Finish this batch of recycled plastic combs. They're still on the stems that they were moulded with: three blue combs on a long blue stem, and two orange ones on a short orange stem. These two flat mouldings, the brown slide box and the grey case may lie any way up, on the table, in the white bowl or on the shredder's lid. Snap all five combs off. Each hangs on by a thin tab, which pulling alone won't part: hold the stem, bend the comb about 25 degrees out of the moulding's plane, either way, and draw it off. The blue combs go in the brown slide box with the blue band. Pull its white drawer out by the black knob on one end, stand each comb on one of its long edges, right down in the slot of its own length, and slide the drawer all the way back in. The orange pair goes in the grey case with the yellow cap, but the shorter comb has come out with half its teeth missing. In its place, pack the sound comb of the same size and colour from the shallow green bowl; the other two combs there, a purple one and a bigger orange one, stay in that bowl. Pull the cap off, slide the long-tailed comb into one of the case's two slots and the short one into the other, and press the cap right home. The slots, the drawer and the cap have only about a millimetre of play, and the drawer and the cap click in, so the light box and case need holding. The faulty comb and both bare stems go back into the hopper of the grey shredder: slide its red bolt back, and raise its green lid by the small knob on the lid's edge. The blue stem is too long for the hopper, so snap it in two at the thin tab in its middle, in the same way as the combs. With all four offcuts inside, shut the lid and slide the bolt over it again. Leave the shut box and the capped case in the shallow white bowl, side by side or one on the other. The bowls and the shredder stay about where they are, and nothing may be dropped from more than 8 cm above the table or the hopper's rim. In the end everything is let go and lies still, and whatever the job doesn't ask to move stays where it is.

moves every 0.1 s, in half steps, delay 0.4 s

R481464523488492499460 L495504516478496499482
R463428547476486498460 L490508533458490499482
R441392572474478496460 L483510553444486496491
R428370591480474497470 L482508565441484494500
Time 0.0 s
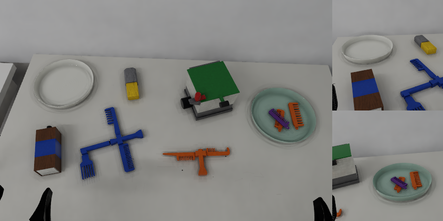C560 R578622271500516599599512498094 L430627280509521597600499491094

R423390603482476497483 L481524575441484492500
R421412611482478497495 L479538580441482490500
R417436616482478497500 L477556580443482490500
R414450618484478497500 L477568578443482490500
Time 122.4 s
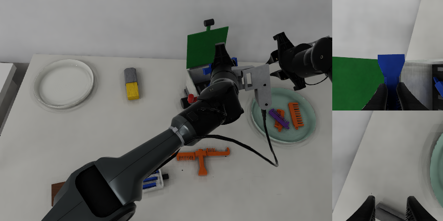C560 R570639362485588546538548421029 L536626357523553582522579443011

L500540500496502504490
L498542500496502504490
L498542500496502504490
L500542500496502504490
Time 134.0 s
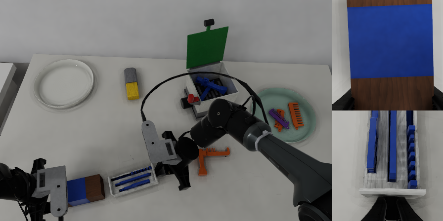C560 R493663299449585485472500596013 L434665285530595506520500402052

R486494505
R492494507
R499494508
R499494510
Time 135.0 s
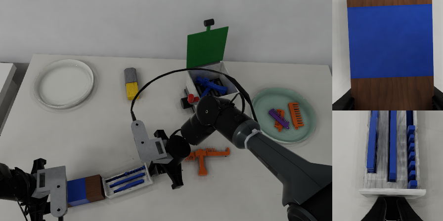C560 R490663299453587484470501595013 L434665285530595506520500402052

R498496506
R498496504
R500496504
R500496502
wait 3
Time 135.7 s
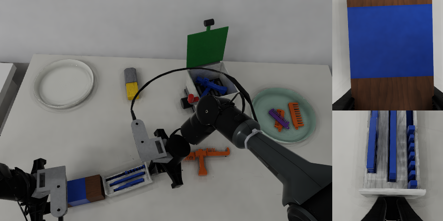C560 R490663300453587485470500595013 L434665285530595506520500402052

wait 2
R494500498
R488500497
R486500497
R488500497
R490498503
R492496507
R492496507
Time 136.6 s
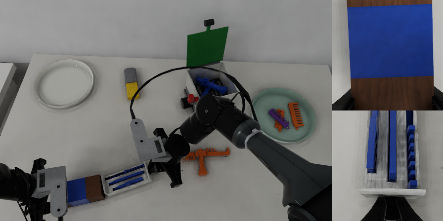C560 R489662300453587486470499596013 L434665285530595506519500402052

R490496507
R488500501496506504490
R484504495496510506490
R481512487495514510490
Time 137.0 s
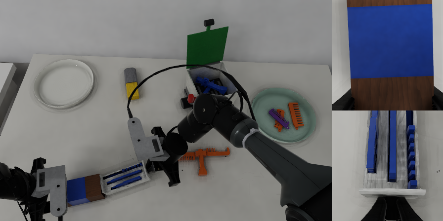C560 R488661301453587487470498595013 L434665285530595507520501402052

R479516483495514514490
R481518485497512514490
R483512491499510512490
R486510493499508510490
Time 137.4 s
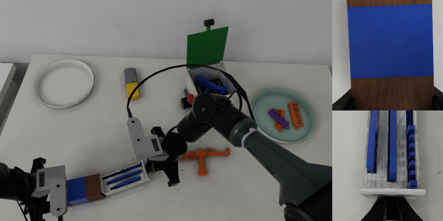C560 R488661300453587486471499596013 L434665285530595507520501402052

R486512493497506510490
R485512491497506510490
R485514489497506510490
R485514489497506510490
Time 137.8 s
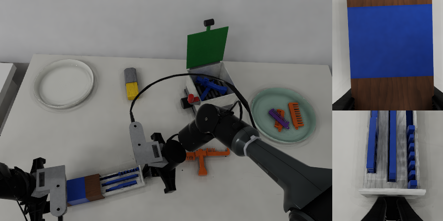C560 R486664298446584488477499597013 L434665285529595507520501402052

R489510493496504506490
R494506494
R496504496
R498504496
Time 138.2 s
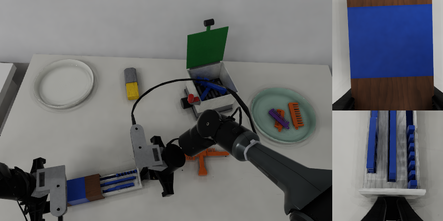C560 R484665296442581489479499598013 L434665285529595507520501402052

R498504496
R498504496
R498504496
R498504498
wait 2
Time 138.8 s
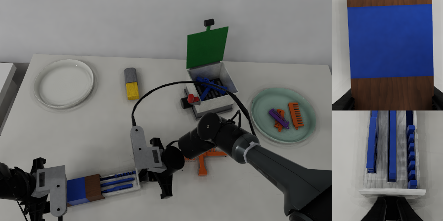C560 R483666296441580489480498598013 L434665285529595507519501402052

hold
R484502495
R465502492
R451500491
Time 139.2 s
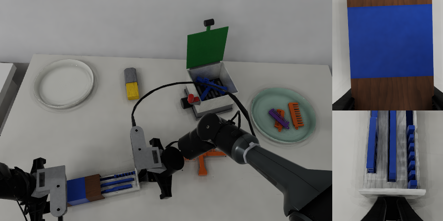C560 R483666296440579489481499598013 L434665285529595507519501402052

R447498491
R447496493
R449496493 L500500504
R449494493
R445494494500502502490 L502500502
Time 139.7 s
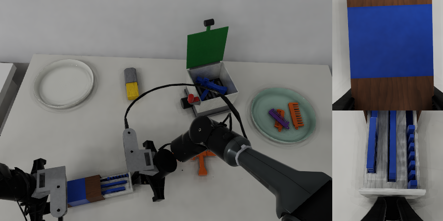C560 R478666294440579488481500598013 L434665285530595506519500402052

R445494494
R452494495
R460492497
R472494498502504500525
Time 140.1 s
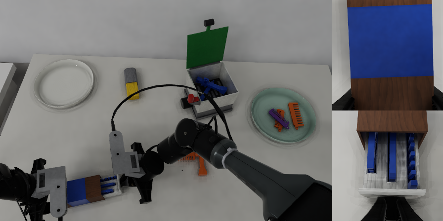C560 R470666293440579488480500598013 L434665285530595506519500402052

R482494501502504500525
R490494503502502500518
R492494501
R494494500
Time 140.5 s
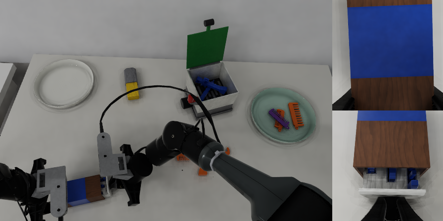C560 R464666292440579488480500598016 L434665285530595506519500402052

R494494500
R494494500
R490492501 L500498502
R484492499 L502498502500498498490
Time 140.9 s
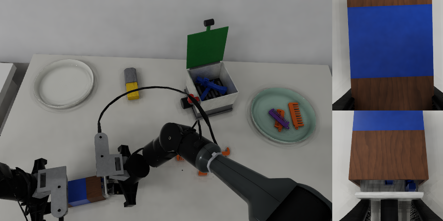C560 R463667291440579488482501598036 L434665285530595506519500402052

R482492499500502504500
R480492499
R486494499
R484492499 L504498500
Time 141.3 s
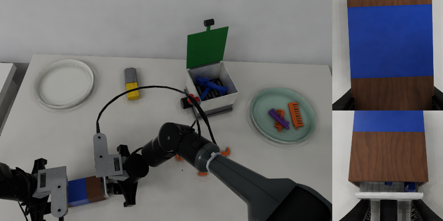C560 R463666292440579488481500598036 L434665285530595506519500402052

R482492499 L504498500
R482492501 L504498498
R482492499 L506498498498498498490
R484492497 L506498498
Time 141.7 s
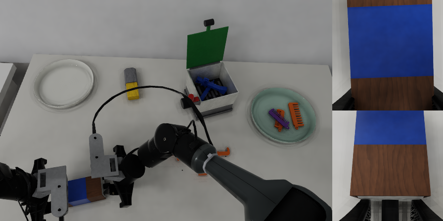C560 R460666291440579488480500598036 L434665285530595507519501402052

R484492497 L506498498
R484492495 L506498498
R484492495 L506498498
R484492495 L506498498
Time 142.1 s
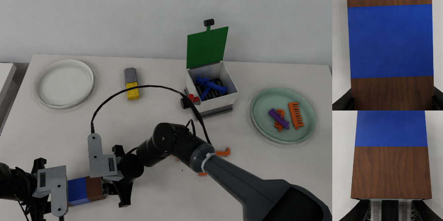C560 R460666291440579488480500598036 L434665285530595507520501402052

R484492495 L506498498
R484492495 L506498498
R484492495 L506498498
R484492495 L506498498
R484492495 L506498498
R504496500 L502498498
R522498505 L498500498500502500490
R537494508502502502500
R543490509 L496500500
R543486515 L494500502
R537482516 L492502503
R529482512 L492502503
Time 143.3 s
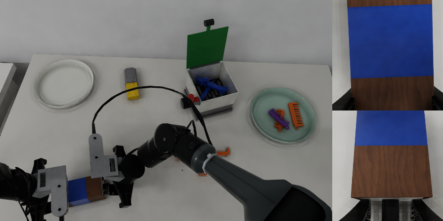C560 R461666291440579488480500598036 L435665285530595506520500402052

R525482508 L492502503
R522484505 L492502503
R524486502 L494502502
R526488502 L494502502
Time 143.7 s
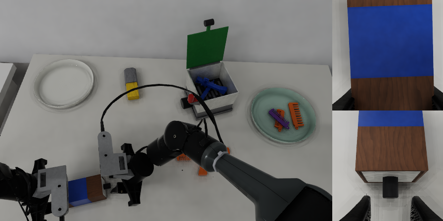C560 R466664292439579489481499598036 L435665285531595506520499402052

R526490502 L496502502
R522494501 L496500502
R518498499 L496500502
R516502499
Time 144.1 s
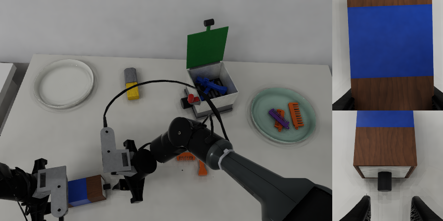C560 R467661293439578490482498598036 L435665285531595506519500402052

R516504499
R516504499
R512504499
R508502499
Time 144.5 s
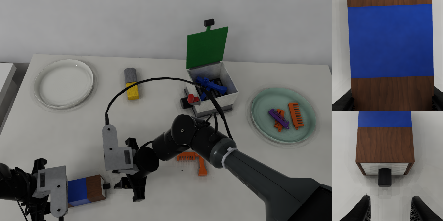C560 R468660293438578490482498598036 L434665285531595506519500402052

hold
hold
hold
hold
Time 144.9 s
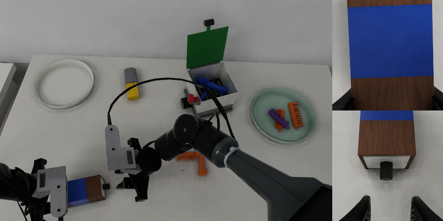C560 R470660293439578489481499598036 L434665285530595506519500402052

R538480526502506494513 L500476506500498502490
R576462551505514488513 L499454510
R607450571507522486506 L495436538500488502490
R619450578507528484500 L492430563498482500490
R623462574503530484500 L486430595500470502490
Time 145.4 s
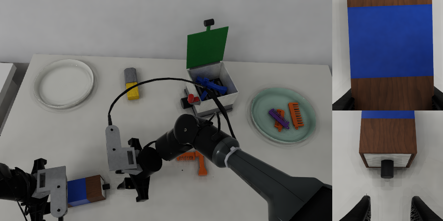C560 R471660293439579489481499598040 L434665285530595506519500402052

R625470570503532482500 L483432613500462502490
R629480566501536482500 L480438624500456502490
R631484566501538480500 L478438628502452502490
R633492565499540480500 L479442632504450502490
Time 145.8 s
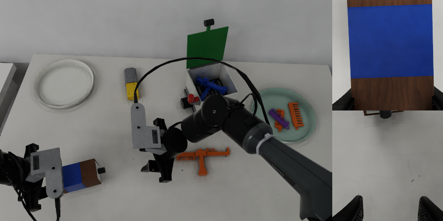C560 R488651304445583499492495600049 L432655293528596509527501404052

R635498565499542480500 L477442636506446502490
R643506565499546482500 L473448644508440499490
R651510564499550482500 L472450650512436499490
R650518562497550482500 L472460648514434497490
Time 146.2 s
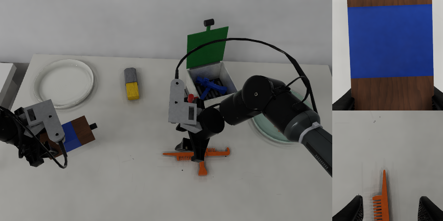C560 R510645315454588510510494599049 L428647314523596514550500413052

R650522560497550482500 L471468642516434497490
R648530556497550484500 L476476626516438497490
R648534554497552484500 L479480612516444497490
R646542551497552486500 L486474585516458499490
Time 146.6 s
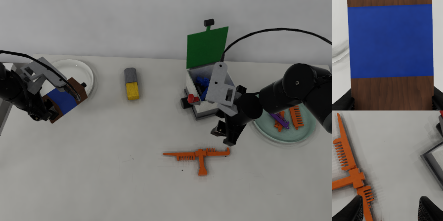C560 R533643323466593518534494594049 L423644337517597518576499435052

R646550551497552486500 L488464567518470499490
R635556547497548486500 L495448544518482501490
R623558542497542488500 L498436534520492503490
R595548536499532490500 L500428526522498505490
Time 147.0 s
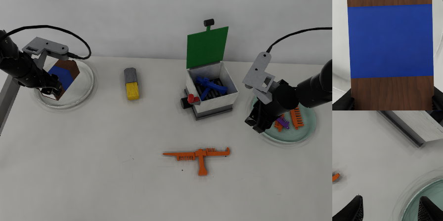C560 R557645330479595522558494581049 L418651356511597521594497465052

R572538533503524490500 L502426524522500505490
R546524531505512492500 L501426522522500505490
R528516528505506492500 L501426522522500507490
R520512525506502494500 L501432522520500505490
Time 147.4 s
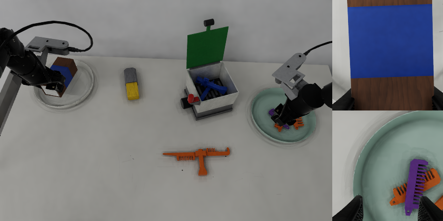C560 R577652333489597521577495564049 L417655360510597520597495475052

R516510523506500494500 L499446518518500503490
R515510521505500492500 L499470512512500501490
R515512521505500492500 L498488506
R513508517506500494500 L500516502
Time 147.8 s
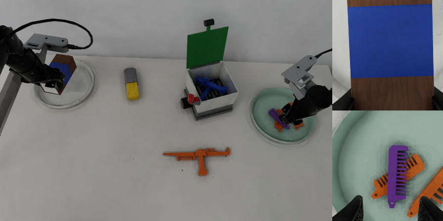C560 R583654335491597521581495558049 L417651361509597523597497475052

R507504514 L500534500
R503500508 L500544500
L500550500
L500554500
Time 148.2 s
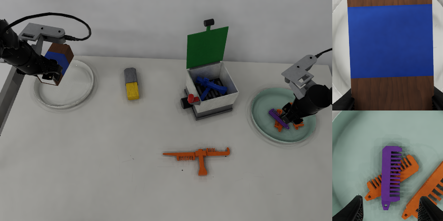C560 R584655336493597522581493558049 L417645363508595530597500475052

L502558500
L504558500
L504558500
L506556500
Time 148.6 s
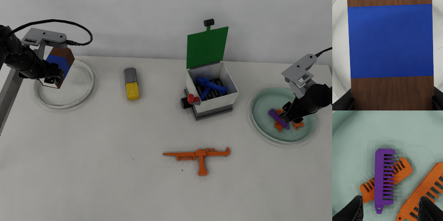C560 R585656337495597523581491558049 L417650363507595531597501476052

L506554500
L506540498
L504528498
L504516498
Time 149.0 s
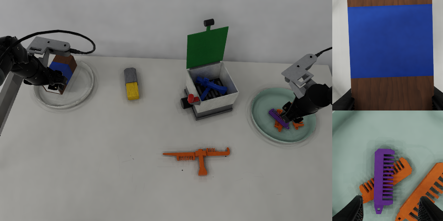C560 R585656337495597523581491558049 L416657363507595531597501475052

L504514498
L504514496
L504514496
L504512496
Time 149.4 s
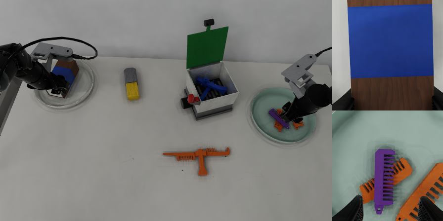C560 R585656337495597523581491558049 L416662363507595531597501475052

L502508498
L502504498
hold
hold
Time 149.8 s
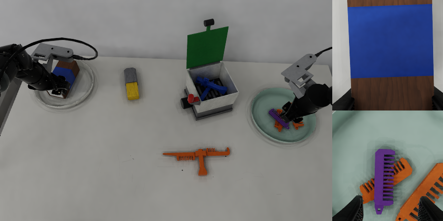C560 R585656337495597523581491558049 L417662363508595531597500475052

hold
hold
L500498500500500500517
L500498500500500500517
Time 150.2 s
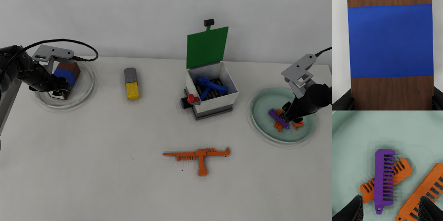C560 R585656337495597523581491558049 L417663363508595530597500475052

L500498500500500500513
hold
hold
hold
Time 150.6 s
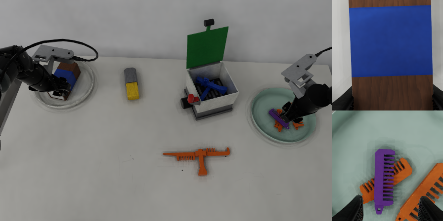C560 R585656337495597523581491558049 L417663363508595530597500475060

hold
R493518509496502506500 L502472500
R483538515491502511500 L504444500
R483546517491504513487 L522426503502496500500
R483548511491504513487 L539424507504492500500
R486530505495502508493 L534448506502492500500
R490518505498500506500 L545464507502490500495
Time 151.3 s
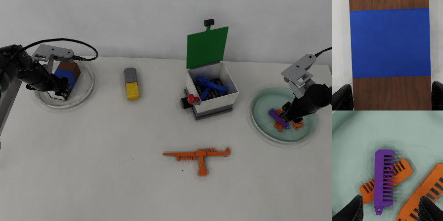C560 R584657338494597523581491558049 L417662363508595530597499475067

R492512507 L557470508502486500495
R492514507 L563468512504484500500
R494514502 L573470511504484498500
R494512498 L577474509506482496500
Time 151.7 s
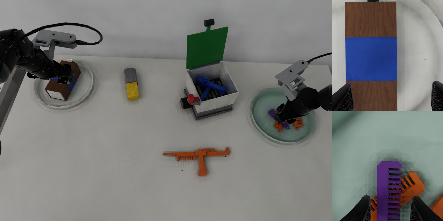C560 R583664339490598518582498557036 L424650365509594533598499478066

R494510496 L575478507506482496500
R494510496 L574486505504480498500
R494508496 L577492507504480498500
R494506494 L574500505504480498500
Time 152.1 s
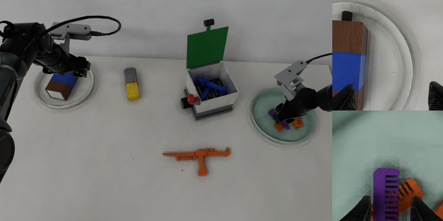C560 R583666340490598519583498556036 L436646367508593536599497486063

R494506494 L574516501502482498500
R494504494 L570524499500482498500
R496504496 L562524500500484500500
R498504496 L538516503502488502500
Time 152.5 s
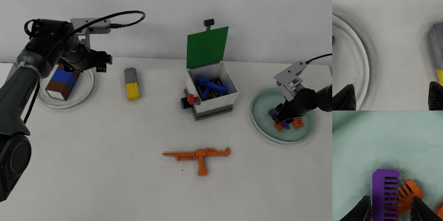C560 R583666341490598520583497556036 L450643367508592539600493495063

R498502498 L526516502502490502500
L520516503502490502500
L520518505502492504500
L518516505502494504500
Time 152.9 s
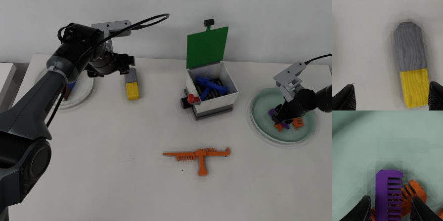C560 R582667340489597519582498557036 L464646366508592539599490504063

L516514507502496504500
L507508508504496504500
L503506508504496506500
L503508508504496506500
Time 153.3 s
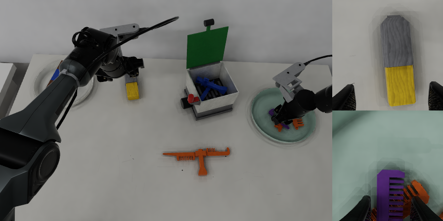C560 R582667340488598519582499557036 L469649365507592538599488509063

L505510508504496506500
L507512508504498506500
L503508508504498506500
L497504510504500506500
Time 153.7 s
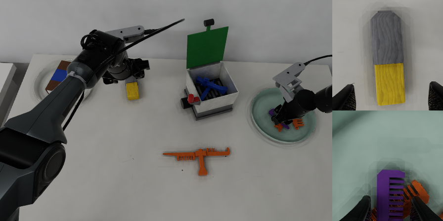C560 R582667340488598519582499557036 L472650364507592538599487511063

L493502511504500506500
L491500511504500506500
L491500511504500506500
L491500511504500506500
